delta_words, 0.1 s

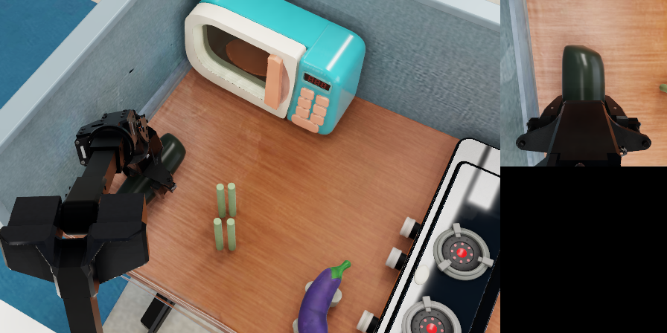R -136 833 445, 8 99 11, 83 0 -55, 47. Camera 857, 0 87 49, 100 0 0

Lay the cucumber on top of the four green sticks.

R right 0 tipaway 0 close 7
